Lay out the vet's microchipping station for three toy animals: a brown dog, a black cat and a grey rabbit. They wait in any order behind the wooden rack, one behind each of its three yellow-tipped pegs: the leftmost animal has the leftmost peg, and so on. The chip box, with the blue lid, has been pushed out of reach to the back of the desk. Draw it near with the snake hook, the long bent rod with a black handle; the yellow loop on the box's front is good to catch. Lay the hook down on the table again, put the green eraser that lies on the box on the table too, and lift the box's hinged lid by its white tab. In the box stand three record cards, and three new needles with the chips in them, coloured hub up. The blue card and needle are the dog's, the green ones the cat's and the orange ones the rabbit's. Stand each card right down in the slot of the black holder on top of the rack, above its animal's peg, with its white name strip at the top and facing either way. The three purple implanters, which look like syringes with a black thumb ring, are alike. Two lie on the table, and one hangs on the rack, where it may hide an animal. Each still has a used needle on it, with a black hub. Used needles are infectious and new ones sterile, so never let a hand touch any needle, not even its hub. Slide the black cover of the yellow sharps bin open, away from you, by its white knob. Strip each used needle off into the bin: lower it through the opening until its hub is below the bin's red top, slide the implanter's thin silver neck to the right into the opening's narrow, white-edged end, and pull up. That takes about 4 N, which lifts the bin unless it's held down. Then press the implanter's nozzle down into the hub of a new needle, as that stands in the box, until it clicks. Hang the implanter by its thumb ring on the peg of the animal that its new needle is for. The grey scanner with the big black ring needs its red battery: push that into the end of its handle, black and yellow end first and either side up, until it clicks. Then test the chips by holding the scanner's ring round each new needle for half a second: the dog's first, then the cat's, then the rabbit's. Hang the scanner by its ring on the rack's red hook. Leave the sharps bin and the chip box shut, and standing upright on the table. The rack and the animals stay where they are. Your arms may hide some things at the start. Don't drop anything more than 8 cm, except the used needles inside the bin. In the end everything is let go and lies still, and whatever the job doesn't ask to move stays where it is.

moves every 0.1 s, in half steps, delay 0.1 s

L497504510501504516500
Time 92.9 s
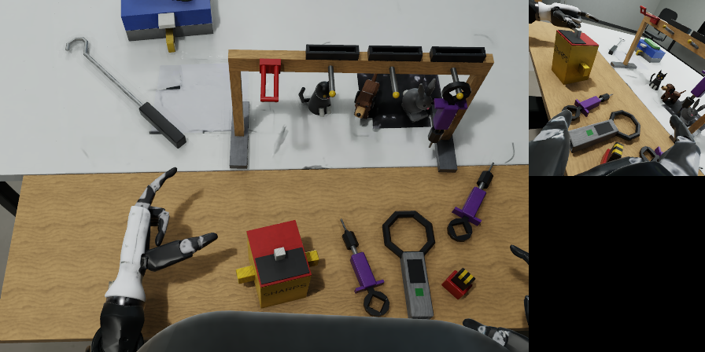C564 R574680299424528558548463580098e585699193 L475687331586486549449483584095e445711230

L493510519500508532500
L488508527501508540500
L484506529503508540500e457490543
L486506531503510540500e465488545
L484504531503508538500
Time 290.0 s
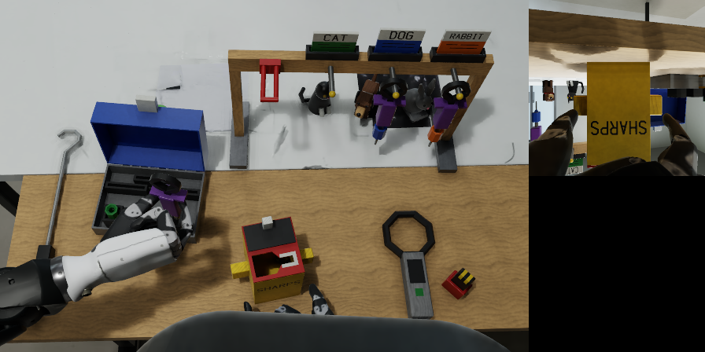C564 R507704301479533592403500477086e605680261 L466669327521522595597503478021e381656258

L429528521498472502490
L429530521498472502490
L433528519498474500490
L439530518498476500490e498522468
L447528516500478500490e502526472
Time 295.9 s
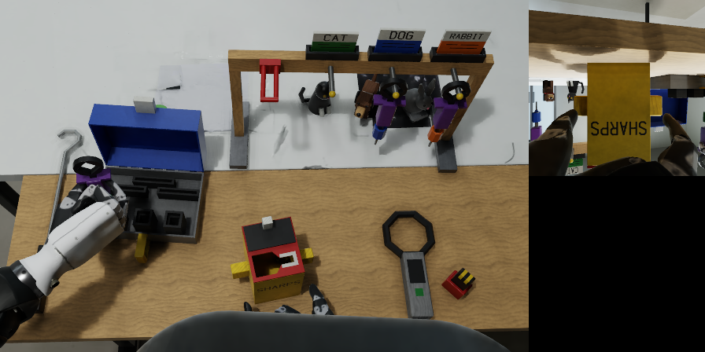C564 R507705301479533592403500477087e605680261 L443675336485526595599504514021e383667247

L581464514508512495490
L585478516506512494490
L587480516506512496490e535512566
L587482516504512496490e535504568
L585478518506512496490
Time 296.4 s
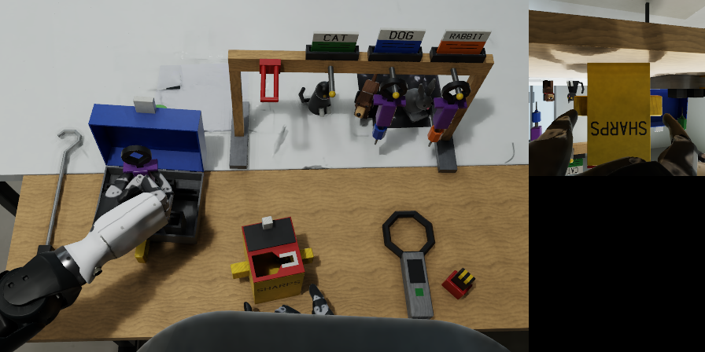C564 R507705301479533592403500477087e605680261 L462675339495527596600503505021e389670258

L555474514506506496490
L555484512504506498490
L565490514504508498490e530492554
L581490516504510496490e541490565
L557480514506508498490
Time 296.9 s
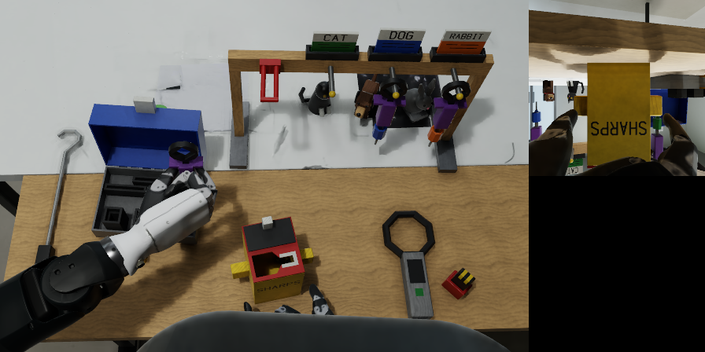C564 R507705301479533592403500477087e605680261 L476676341501527596600503498021e396672269

L557474516506508496490
L565484518504508498490
L581490518502510498490e550492559
L561488512504508498490e533482548
L557480518506508498490
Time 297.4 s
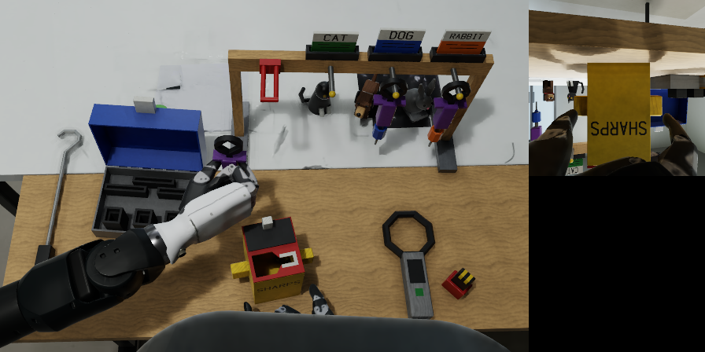C564 R507705301479533592403500477087e605680261 L491676343507526596600502492021e406672279

L564480524506508498490
L580486527504508498490
L559486514502508498490e541484541
L559484516504508498490e541476543
L562480528504508498490
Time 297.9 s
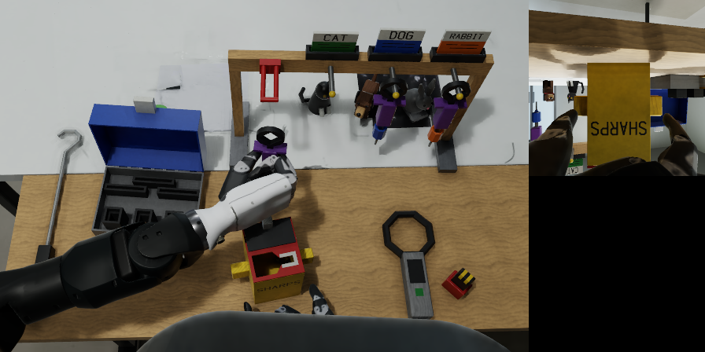C564 R507705301479533592403500477087e605680261 L503676347513526596599503486021e415670288

L571478535504508498490
L558478522504506498490
L549482517504506498490
L541486519504506498490
L538484521e530478526
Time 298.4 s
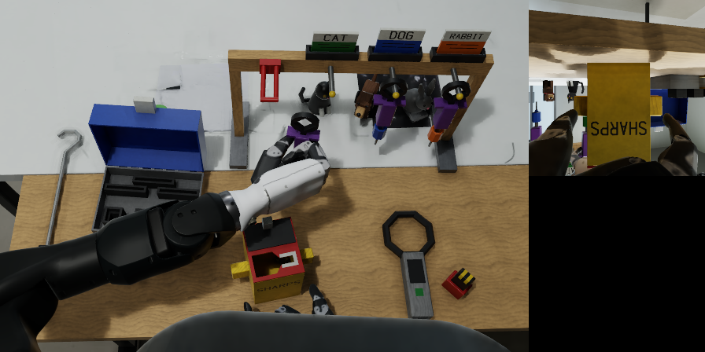C564 R507705301479533592403500477087e605680261 L515676353517525595598503482021e424668294

L531482516504504498490e526476524
L527480514
L519480515
L519484511502502498490
L519486509
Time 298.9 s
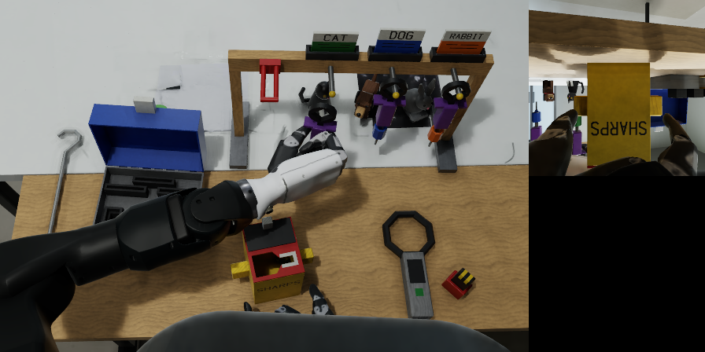C564 R507705301479533592403500477087e605680261 L520675356518524595598504480021e429666297

L519486509
L519486509502504498490
L512488505
L506486504
L502488502
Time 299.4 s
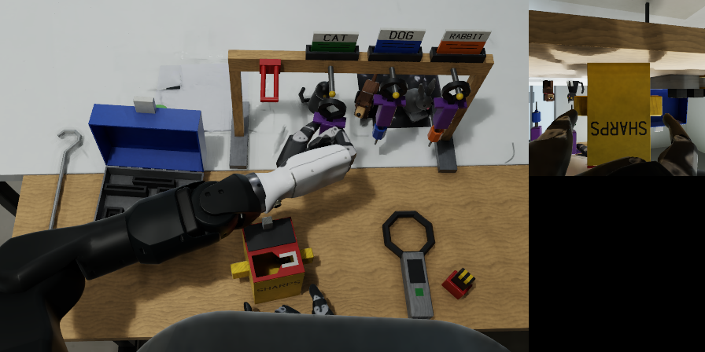C564 R507705301479533592403500477087e605680261 L522675358520524595598504478021e432665298

L502488502
L502488502
L502488502
L500490502
L500494502
hold
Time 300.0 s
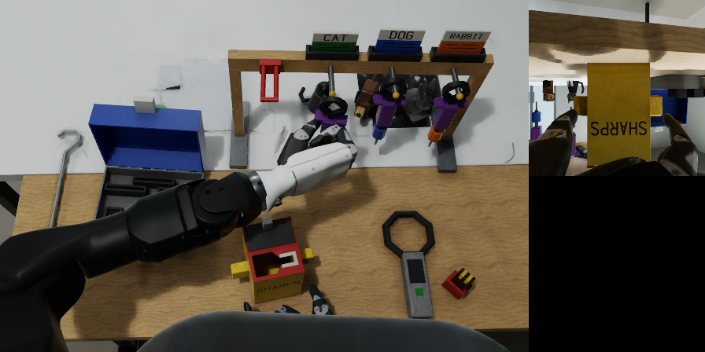C564 R507705301479533592403500477087e605680261 L523674358520523595598504478021e432665299

hold
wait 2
L499500516
L500500528500500496490
L500500526
L502502522
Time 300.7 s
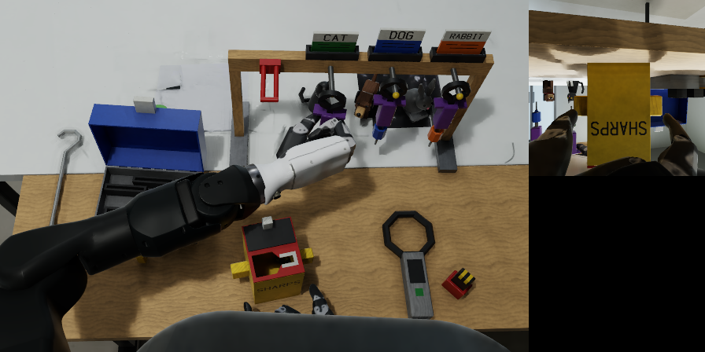C564 R507705301479533592403500477087e605680261 L522674362520523595598502479021e433664299

L503504520
L504502522
L501500516
L503504512
L503508510
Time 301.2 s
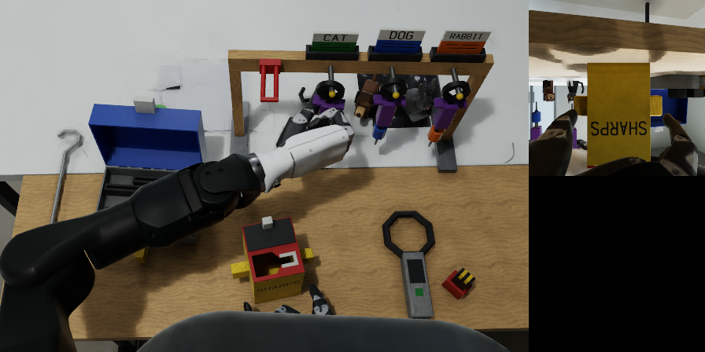C564 R507705301479533592403500477087e605680261 L523675366521523595598502478021e435664300

L501512508
L501514508
L500512504
L502508500500500502529
L502504498500500502529
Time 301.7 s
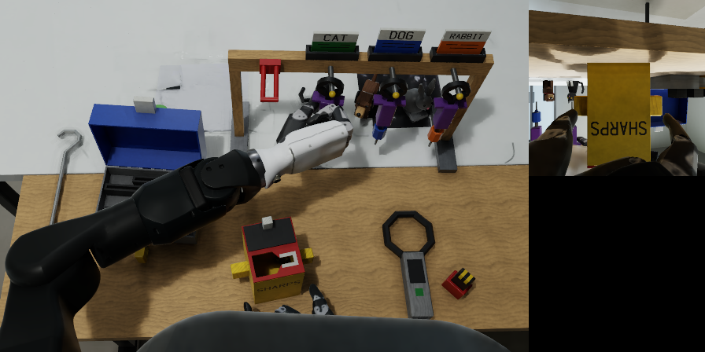C564 R507705301479533592403500477087e605680261 L523676367521523595598501478022e436665300

L502504498500500502519
L500504500500500502506
L500506500
L500504500
hold
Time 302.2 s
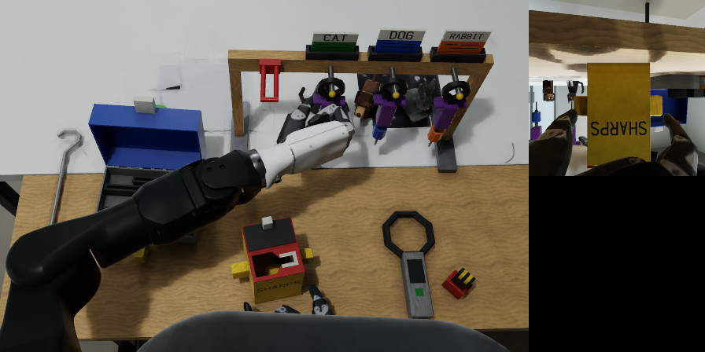C564 R507705301479533592403500477087e605680261 L523676367521523595598502478038e436665300

hold
hold
hold
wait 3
L492500474
L484498447500498498500
